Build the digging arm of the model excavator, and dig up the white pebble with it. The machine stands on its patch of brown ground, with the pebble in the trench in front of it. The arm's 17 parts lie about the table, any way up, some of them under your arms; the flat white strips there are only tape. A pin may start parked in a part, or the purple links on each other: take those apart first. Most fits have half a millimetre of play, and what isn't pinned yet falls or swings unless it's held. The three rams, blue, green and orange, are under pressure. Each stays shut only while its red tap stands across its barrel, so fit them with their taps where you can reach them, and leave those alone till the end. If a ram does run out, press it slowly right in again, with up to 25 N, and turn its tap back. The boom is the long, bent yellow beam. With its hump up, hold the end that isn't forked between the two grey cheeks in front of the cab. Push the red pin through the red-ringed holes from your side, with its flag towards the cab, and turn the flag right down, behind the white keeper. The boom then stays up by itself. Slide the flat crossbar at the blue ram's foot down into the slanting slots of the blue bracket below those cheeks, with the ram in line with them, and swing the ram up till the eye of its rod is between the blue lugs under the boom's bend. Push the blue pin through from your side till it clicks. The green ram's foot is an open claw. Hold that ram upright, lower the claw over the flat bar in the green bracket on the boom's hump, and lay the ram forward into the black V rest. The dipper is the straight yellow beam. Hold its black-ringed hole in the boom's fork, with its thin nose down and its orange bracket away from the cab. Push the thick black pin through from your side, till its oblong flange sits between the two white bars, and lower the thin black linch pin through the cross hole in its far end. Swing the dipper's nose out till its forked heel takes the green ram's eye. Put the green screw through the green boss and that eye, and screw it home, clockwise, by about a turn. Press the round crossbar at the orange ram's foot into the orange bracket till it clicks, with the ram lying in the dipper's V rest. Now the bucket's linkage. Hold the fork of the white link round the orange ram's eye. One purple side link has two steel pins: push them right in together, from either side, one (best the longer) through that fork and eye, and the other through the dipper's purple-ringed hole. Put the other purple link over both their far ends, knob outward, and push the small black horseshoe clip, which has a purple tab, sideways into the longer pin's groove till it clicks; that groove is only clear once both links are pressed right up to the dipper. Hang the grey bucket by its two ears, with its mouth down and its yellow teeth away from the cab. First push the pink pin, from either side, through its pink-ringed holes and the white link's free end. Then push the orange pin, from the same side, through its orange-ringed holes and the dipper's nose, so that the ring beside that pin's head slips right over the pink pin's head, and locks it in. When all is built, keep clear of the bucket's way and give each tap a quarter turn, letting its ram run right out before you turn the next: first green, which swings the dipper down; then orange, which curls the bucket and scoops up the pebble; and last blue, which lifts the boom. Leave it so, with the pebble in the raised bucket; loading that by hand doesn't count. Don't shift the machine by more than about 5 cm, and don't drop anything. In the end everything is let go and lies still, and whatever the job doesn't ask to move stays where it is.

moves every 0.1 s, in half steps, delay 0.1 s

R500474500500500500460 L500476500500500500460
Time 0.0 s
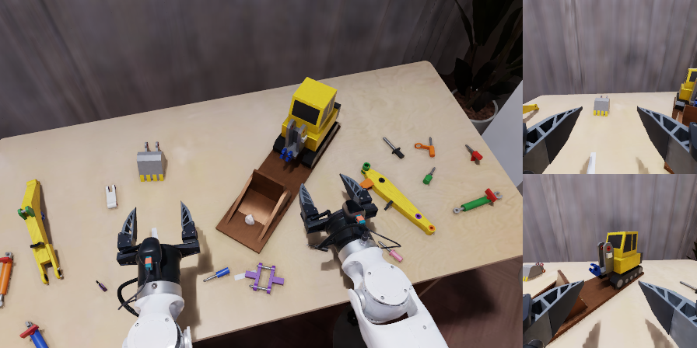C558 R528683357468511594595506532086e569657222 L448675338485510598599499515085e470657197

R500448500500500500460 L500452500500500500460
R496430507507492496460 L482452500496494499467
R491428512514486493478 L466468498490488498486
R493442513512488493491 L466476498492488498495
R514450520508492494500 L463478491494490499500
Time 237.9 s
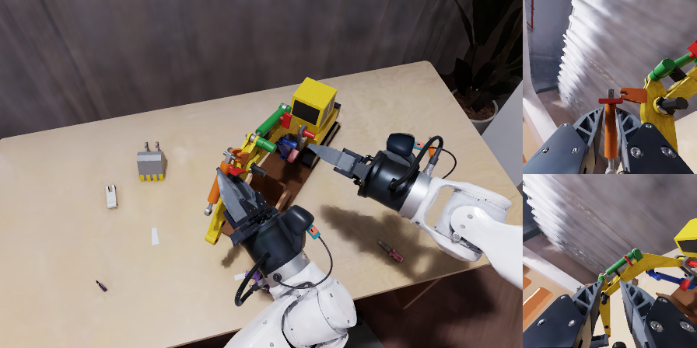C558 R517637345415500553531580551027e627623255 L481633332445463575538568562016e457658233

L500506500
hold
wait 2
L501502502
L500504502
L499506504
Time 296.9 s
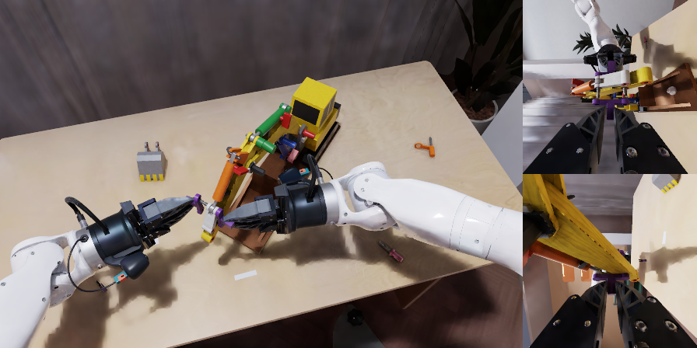C558 R481657320401501484501600499012e604625289 L466657332588500548500600500011e408626227

L503500497
L505498497
Re498490508 L505500497
Re500490508 L505502497e492484508
L503502497e492482508
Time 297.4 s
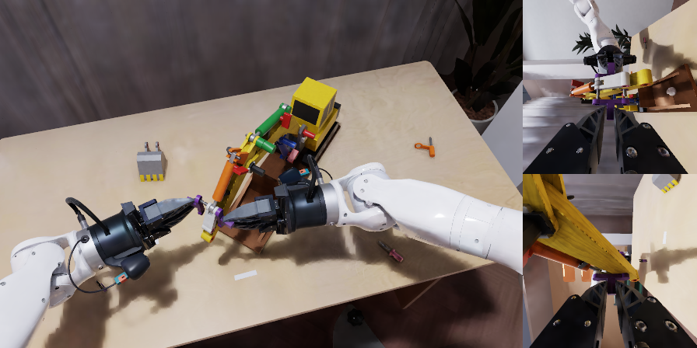C558 R481657320401501484501600499012e603624289 L467657331588500548500600500011e407624227

L503500497
L505500497
L505500497
L503500497
L505500497
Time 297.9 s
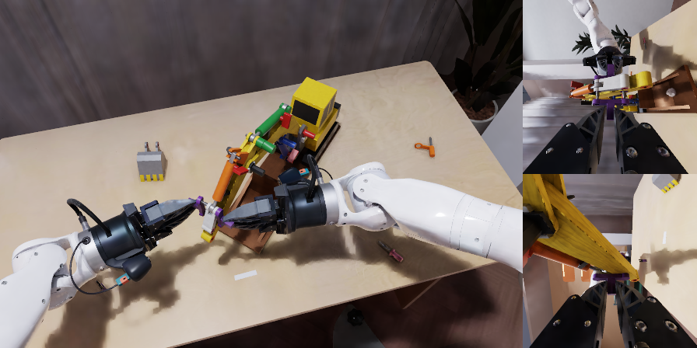C558 R481657320401501484501600499012e603624290 L468657331588500548499600501011e406622228

L505502497e494486507
L505502497e494486509
L505500497
L505500497
L503500497
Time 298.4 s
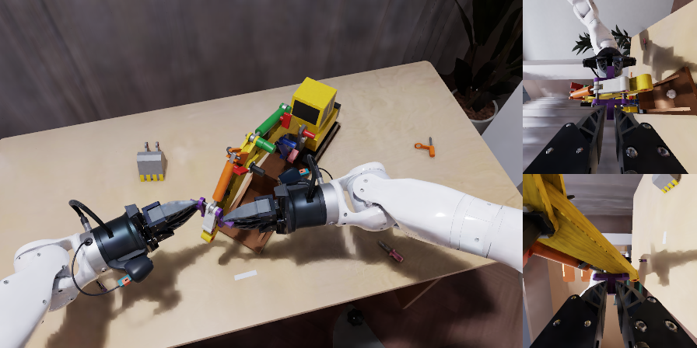C558 R481657320401501484501600499012e603624290 L469657330588500548499600500011e405620229

L505502497
L505502495
Re500490508 L508502494
Re500488508 L508502494e495488505
L510500492e495488505
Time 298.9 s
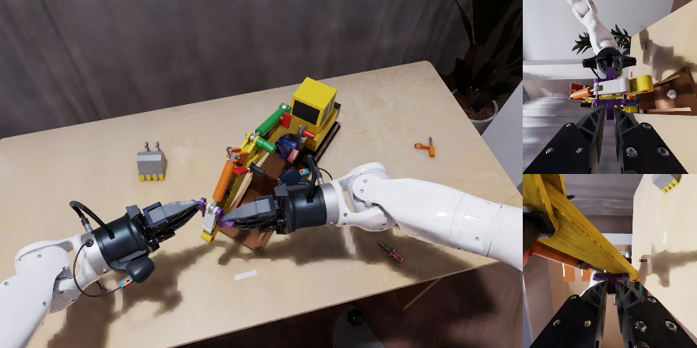C558 R481657320401500484501600499012e603623290 L469657330587500549499600501011e405620228

L512500493
L512502491
L512502491
L514502491
L515502489
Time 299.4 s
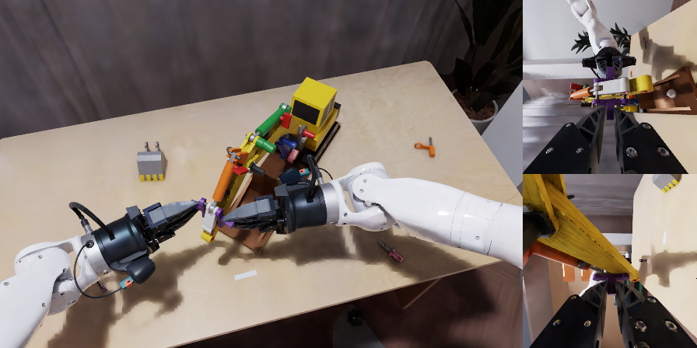C558 R481657320401501484501600499012e603622291 L469657330587501550499600501011e404618229

L517502490
L500500500500500500490
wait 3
L502500499500512500490
L502500499500524500490
L503502503500522502490
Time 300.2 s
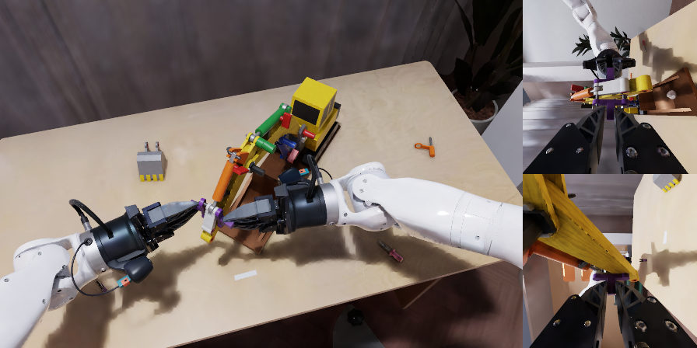C558 R481657320401500484500600499012e603622291 L469656330591501542499600502011e405619231

L503502503498518501490
L504502501500510500490
L506502499e497484514
L507502496e492480508
L508502494
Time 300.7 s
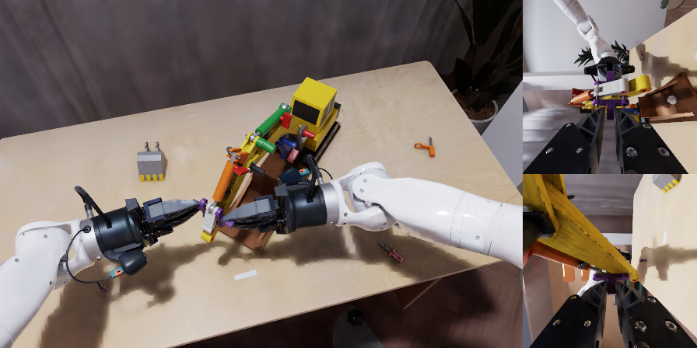C558 R481657320401501484501600499012e603622291 L469656330594501535499600502011e407619237

L510502494
L510502492
L510502492
L512502493e495484505
L512502491e494482507
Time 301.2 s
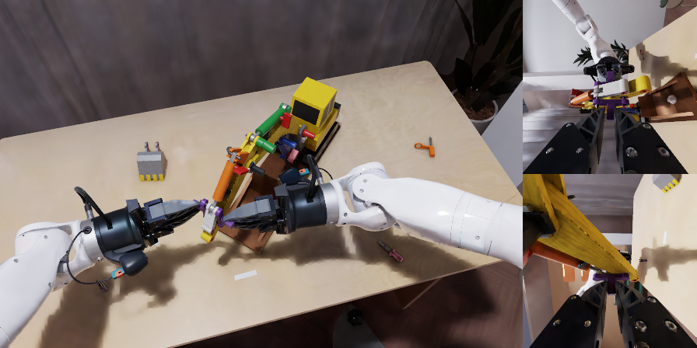C558 R481657320401500484501600499012e603622291 L470656330593501536498600502011e406617237

L512502491
L515500489
L512502491
L510502492
L510502494
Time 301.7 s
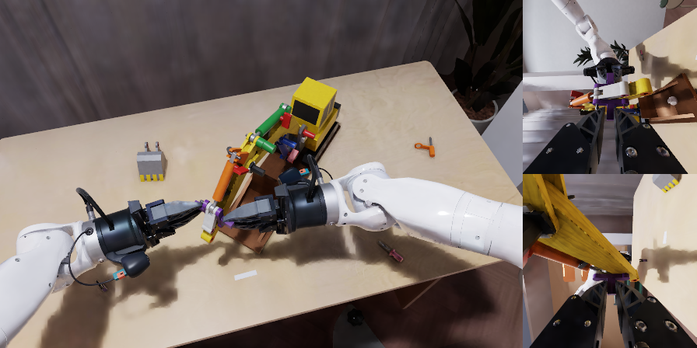C558 R481657320401500484501600499012e603622291 L471656329593501536498600502011e405615238

L510502494
L510502494
L510502494
L510502494
L510502494
L510502494
R500502500500500500514 L510502494498502500514
R500502500500500500514 L510502494498502500514
R500502500500500500510 L507500496498502500510
R502502499 L500502498
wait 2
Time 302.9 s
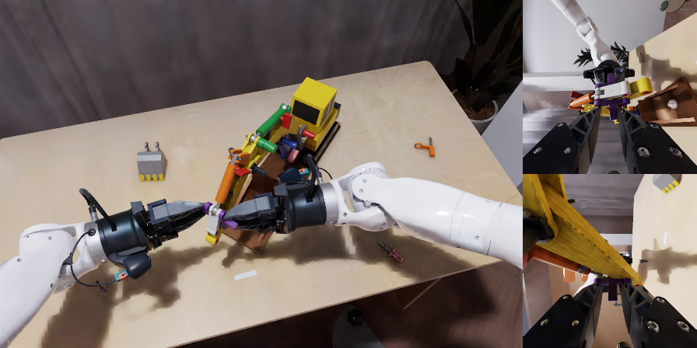C558 R481657321401500484500600499024e603622291 L472657328594501535498600501023e405615237

hold
L477500494
L451498489502498500500
L441516496502490511500
L451532501499488520500
L462538503499486529500
L467538509500482533500
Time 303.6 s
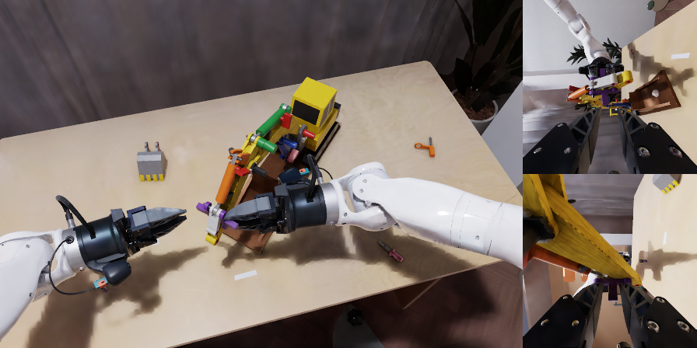C558 R481657320401500484500600499024e603622291 L461661327591511540488599501023e403613233

L475530509499480531500
L480524508497480530500
L486520505495478530500
L488516505494476527500
L490514500490478524500
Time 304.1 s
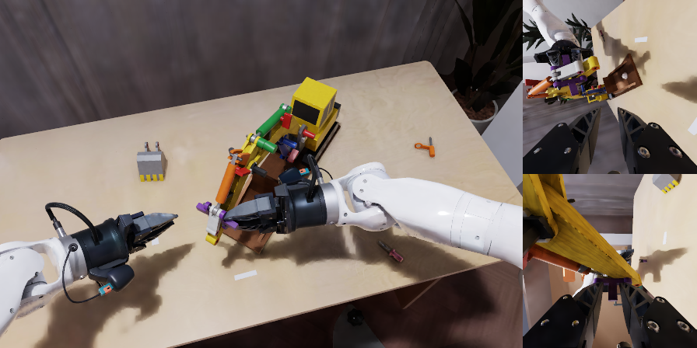C558 R481657320401500484500600499024e603622291 L455670330574538556460591492023e399606225

L488514497490478526500
L487516493488478526500
L491516488486478525500
L488518483486480525500
L487516478484480525500
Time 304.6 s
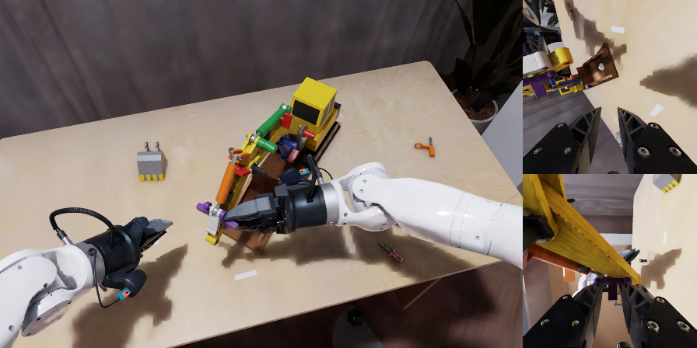C558 R481657320401500484500600499024e603622291 L451676328548561563442576470023e398602219

L480518473484480525500
L483518469484482525500
L478520464481482526500
L478516462483484527500
L474514461483486529500
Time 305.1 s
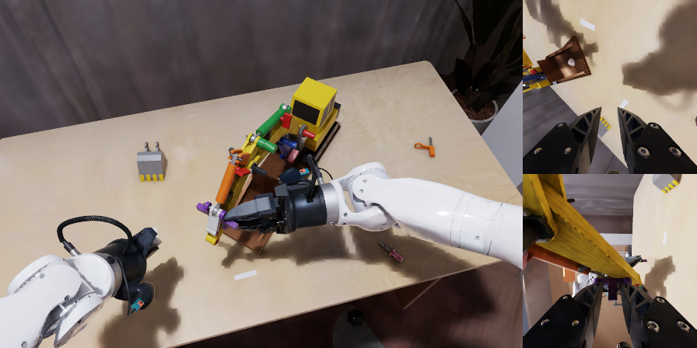C558 R481657320401500484500600499024e603622291 L444682320519579558433553448023e398600218

L473514459483486529500
L470510462485486529500
L466508459484488531500
L461506464487490530500
L464504471488492526500
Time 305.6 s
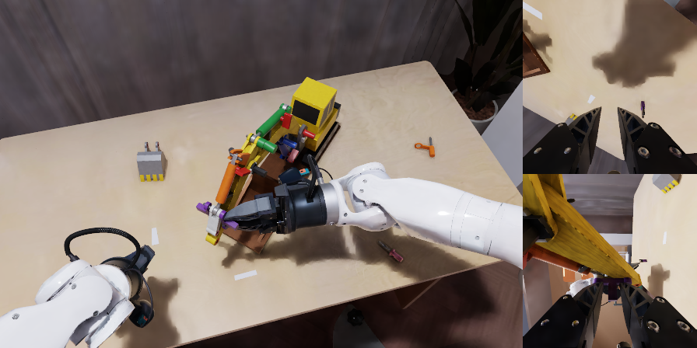C558 R481657320401500484500600499024e603622291 L434686309487588545430524433023e398601220

Re499492506 L474504479492494519500
Re499492506 L480502489497496514500
R499498504 L476502488495496513500
R499496504 L478502489495496513500
R499496504 L481502493497496512500
